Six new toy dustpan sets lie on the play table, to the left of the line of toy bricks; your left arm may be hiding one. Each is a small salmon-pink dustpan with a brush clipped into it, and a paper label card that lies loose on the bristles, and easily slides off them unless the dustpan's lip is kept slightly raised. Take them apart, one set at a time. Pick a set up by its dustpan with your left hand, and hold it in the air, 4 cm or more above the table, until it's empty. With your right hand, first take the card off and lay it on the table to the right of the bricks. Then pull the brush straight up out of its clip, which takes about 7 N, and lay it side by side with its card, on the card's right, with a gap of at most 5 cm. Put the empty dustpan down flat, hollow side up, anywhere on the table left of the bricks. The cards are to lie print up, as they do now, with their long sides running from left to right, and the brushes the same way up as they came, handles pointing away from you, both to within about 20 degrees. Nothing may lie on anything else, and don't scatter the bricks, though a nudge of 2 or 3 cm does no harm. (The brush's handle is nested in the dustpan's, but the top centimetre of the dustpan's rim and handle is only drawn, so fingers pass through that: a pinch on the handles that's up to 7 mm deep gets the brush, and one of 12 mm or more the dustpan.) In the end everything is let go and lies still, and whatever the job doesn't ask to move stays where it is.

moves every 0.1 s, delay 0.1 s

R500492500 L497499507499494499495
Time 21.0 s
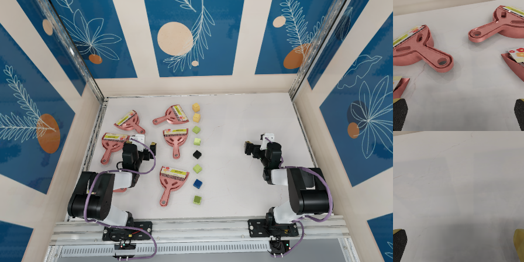C557 R575728383493546588599512501093 L433725382503544590599509493093

R500484500 L494499513498488499495
R496476499498498500500 L484496532495472497484
R491468500498496499500 L477490548494459495486
R474467495491488497492 L469487557494448493479
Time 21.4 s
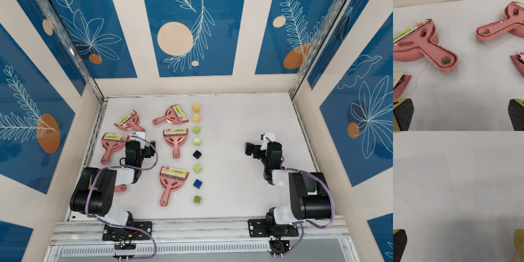C557 R575726382493548587599512501093 L432726388493547588600507504079

R459473486482480495492 L461492552492442492486
R442479476472471491487 L460502536490446493484
R435484467466467488491 L463508521489451494491
R431490457461465483486 L470511504490462497492
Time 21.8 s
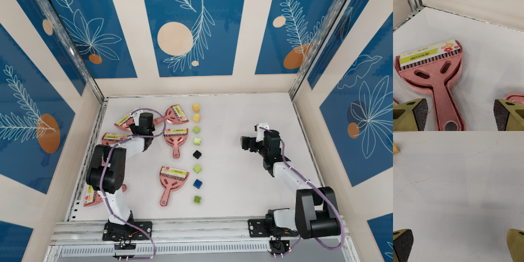C557 R563712382481558579598509517079 L426720411459552575587498549056

R432496450459464480491 L476510496491471499500
R438504447459466475487 L482509488493481501500
R446506446460468472492 L486505488495488503500
R460504449466473473491 L489502490496492504500
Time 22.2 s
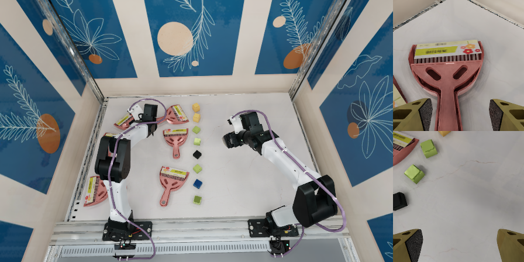C557 R537704376469581549586503550063 L421722413446559560573497568051

R472501455472477474495 L491500494498494504500
R490503462479484478495 L493499496498495504500
R498503469484489482500 L493498497499495504500
R507505477488494486500 L494498498499496503500
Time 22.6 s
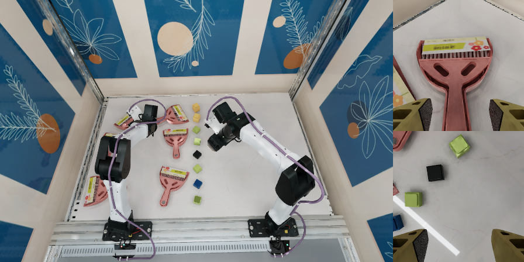C557 R522702368476594523572501569054 L420723412443560557570499571051

R509505484492496490500 L496498499499498502500
R509504488494497493500 L498499500
R507504491496498494500
R506503492496498495500
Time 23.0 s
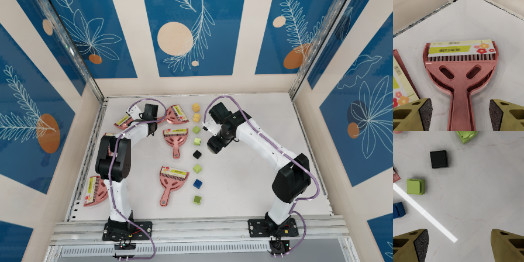C557 R523702365482597518570500571054 L419722411440559555568501573051

R505503493496498496500
R504502494497498496500
R502501496498499498500
R501501498
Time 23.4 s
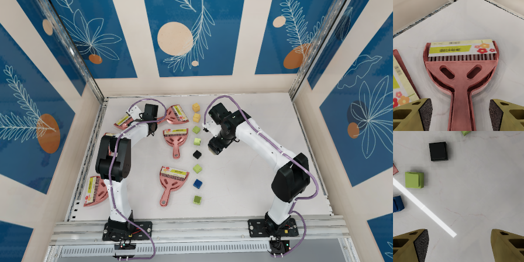C557 R524703363485598515570500572054 L419723411440559555568502573051

hold
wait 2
L502506499499500499500
L504513498499500498500
L508527494496500495500
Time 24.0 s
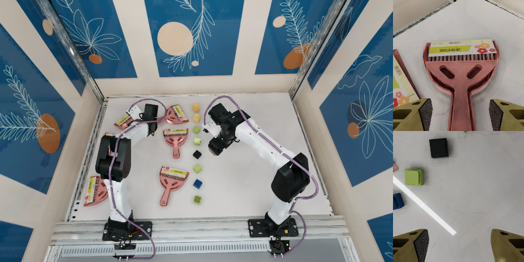C557 R524703363485598514569500572054 L419723411440559555568502573051

L513539490493500492500
L516543486492501489500
L519544484490501488500
L517535484491501489500
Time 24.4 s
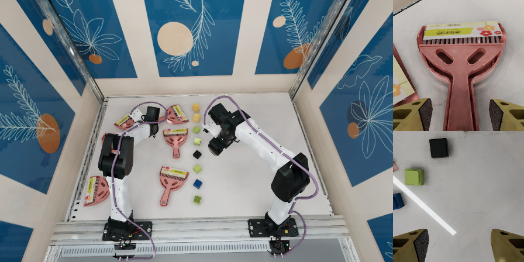C557 R524703363485598514569500572054 L421731410443564551568502574051

L514530484492501491500
L510521487494501493500
L508515490496501495500
L507513491496501496500
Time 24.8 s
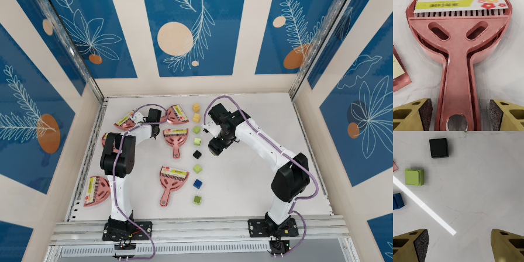C557 R524703363485598514569500572054 L423736408447570548568501574051

L506512491496501497500
L505512491496501498500
L506512491496501498500
L505511492497501498500
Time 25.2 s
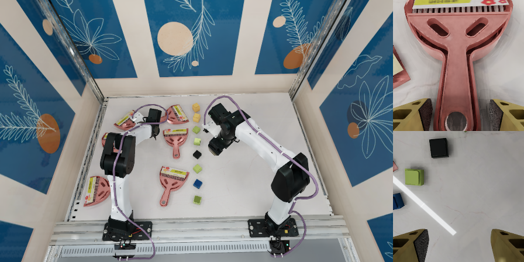C557 R524703363485598514569500572054 L424737408448571548568500573051

L503510492497501499500
L500507494
L499502498
hold
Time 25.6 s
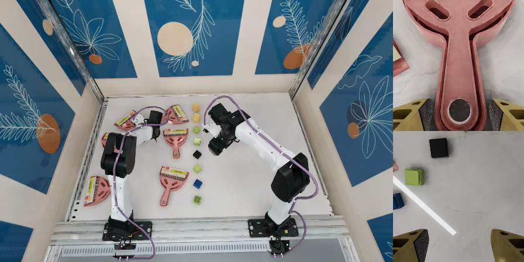C557 R524703363485598514569500572054 L425740406449573546569501573051

hold
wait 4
L499499501500500500460
L499499501500500500460
L499499501500500500469
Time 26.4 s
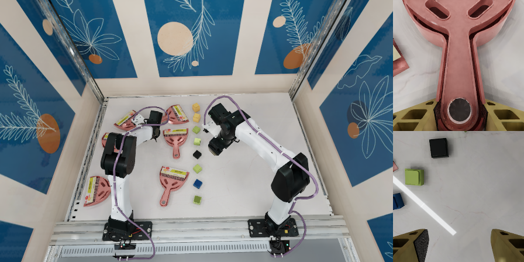C557 R524703363485598514569500572054 L425740406449573546569501573028

L499499501500500500478
L500499501500500500478
L500499501500500500478
L501492500504500504490
L501486500508500508490
L500469500511500511490
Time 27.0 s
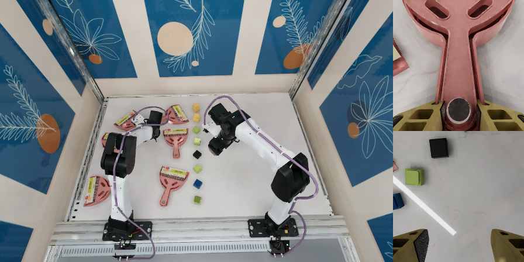C557 R524703363485598514569500572054 L425740405448572547568501573024

L500452500512500512490
L503442496512504510490
L505434492514507509490
L512439479514515507490
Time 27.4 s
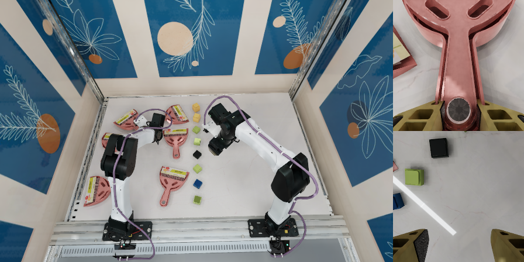C557 R524703363485598514569500572054 L427735401446567551572506569024

L519448470514523505490
L528460461513530503490
L535467461513536499490
R492500498 L543471460513541497490
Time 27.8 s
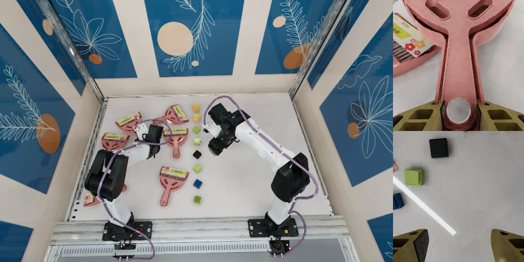C557 R524703363485598514569500572054 L430729386455564562584509553024

R485500497 L548472458513545495490
R465501494 L553473454513548494490
R449501491 L555474452513550493490
R440501489 L556476450512550493490
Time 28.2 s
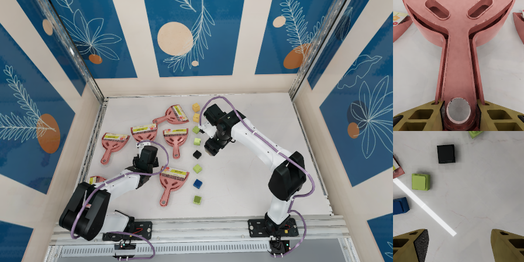C557 R517703362484598514568500574054 L440730365486566574599505514024

R440502488500503499500 L556478448511550494490
R452502490499505498500 L555482445509549495490
R462502492499506498500 L551489439506548496490
R478502493499506498500 L543495443504542498490
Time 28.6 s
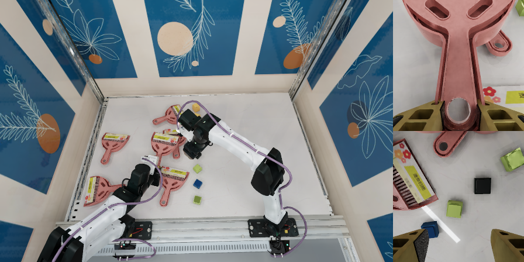C557 R496704359483597514566501576054 L454726348526560576595500468024

R488502494499505497500 L537498448502537499490
R497501496499504497500 L528499461502528499490
R500501498500503498500 L521498472502521498490
R502501498500503498500 L514496484503514497490
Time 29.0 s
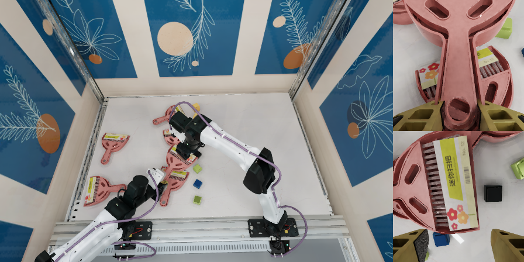C557 R491704358483598514568501574054 L463727332550561562578499438024

R503502497500502498500 L511492493504509496490
R503501497 L510488498505507496490
R502502497 L510486500506505495490
R502502497 L510484501506505494490
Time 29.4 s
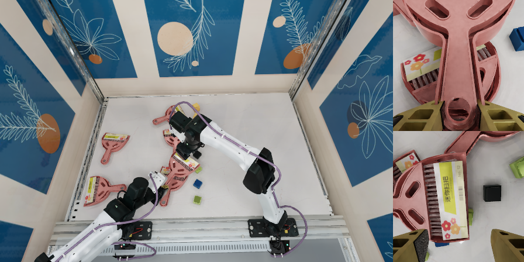C557 R491704358484598515568500573054 L464729330551563558576499434024

R502501497 L510483502507504494490
R502501498 L509485503506503495490
R502501499 L507488503505502496490
L505490504504501496490
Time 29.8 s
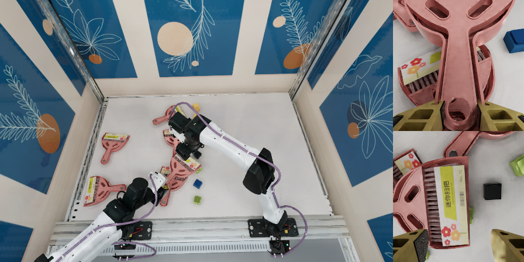C557 R491704358485598515569500572054 L465727329554561558574499432024

L504491504504501497490
L502494503502500498490
L501497502
L500499502
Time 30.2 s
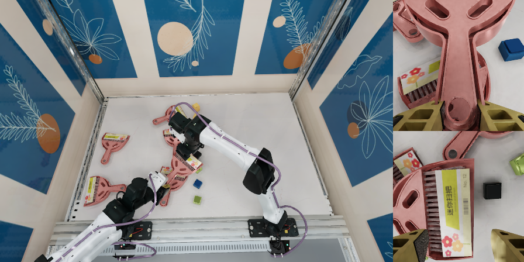C557 R491704358485598515569500572054 L466725330557557559572499431024

hold
hold
hold
hold
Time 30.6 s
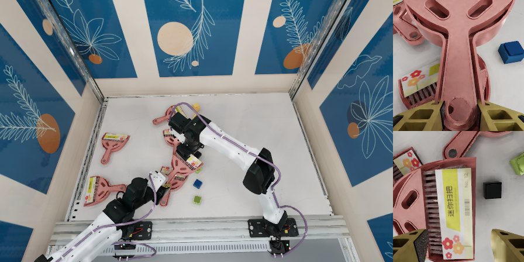C557 R491704358485598514569500572054 L467724330557556560572499431024

hold
R499506500497499502500
R498513500495499503500
R497523500493498505500
R493527502492496508500
R490522506495497509500
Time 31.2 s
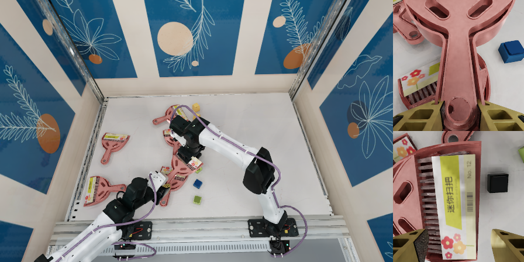C557 R494710355489599508569502572054 L467725330557557559572499431024

R487512509499497510500
R485504509501497509500
R486500508501497508500
R487497508501497508500
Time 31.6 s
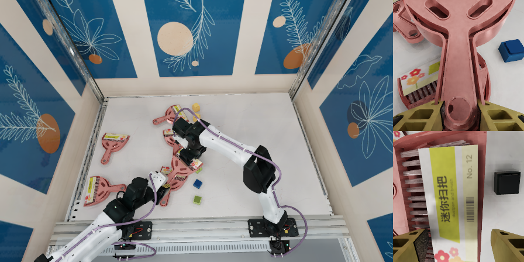C557 R494715355487599504569506573054 L466725330557557559573499431024

R488498508501498507500
R489498508502498507500
R490498507502498506500
R492498506501498505495
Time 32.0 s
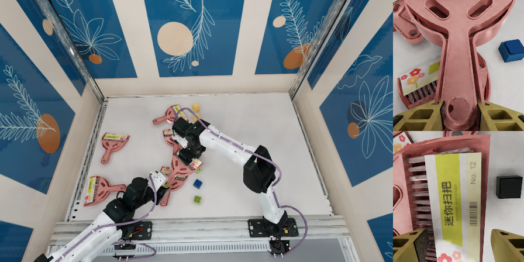C557 R492715356484599505568508573054 L466725330557557559573499431024

R495499504501499503495
R497499502500499502490
R498500501500500501490
R499500500500500500490
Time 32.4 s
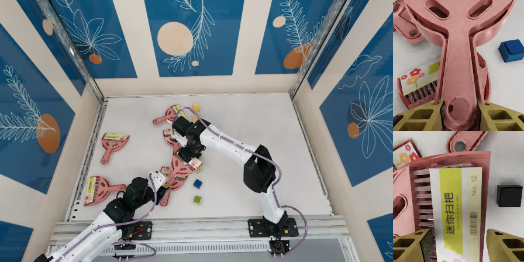C557 R491715357480598505567509574044 L467725330557557559573499431024

R500500500500500500490
R501500500500500500490
R501500500500500500490
R501500500500500500490
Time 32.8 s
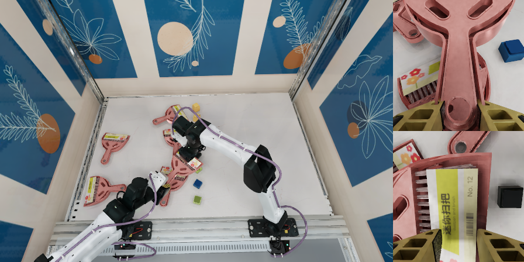C557 R491715357480598505566510574027 L467725330557557559573499431024

R501500500500500499490
R501500500500500499490
R501500499500500499490
R501500499500500499492
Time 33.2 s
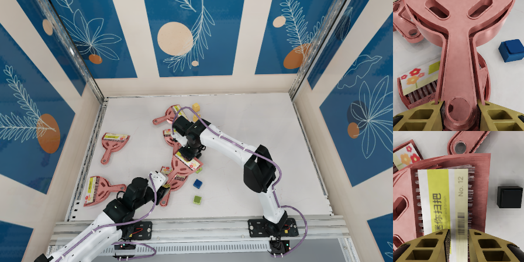C557 R491715357480598505566510574014 L466725330557557559573499431024

R501500500500500499494
R501500499500500499495
R500500499500500499495
hold
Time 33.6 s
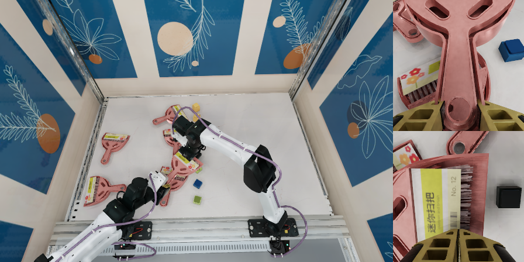C557 R491715357480598505567509574000 L466725330557557559573499431024

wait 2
R501492500500500500505
R500483501
R501477502
R503476501
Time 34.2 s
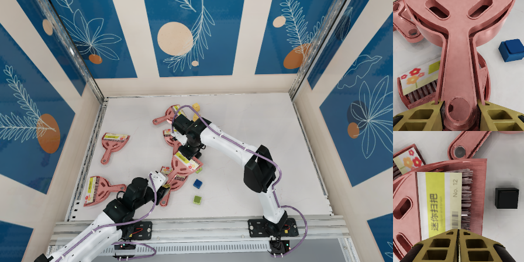C557 R490711358478597507566509574000 L466725330557557559573499431024

R514487512500494496500
R524498525501489493500
R537511544503483491500
R544519557505478491500
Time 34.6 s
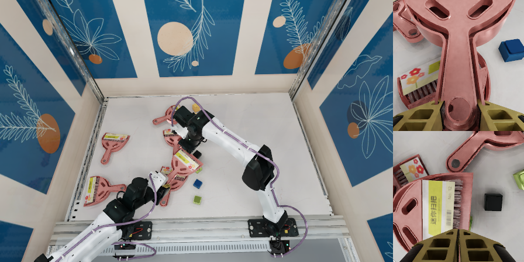C557 R493705366478597509561506579000 L466725330557557559573499431024

R547522563508474491500
R545522565510471492500
R542521565511468493500
R539520567512467495500
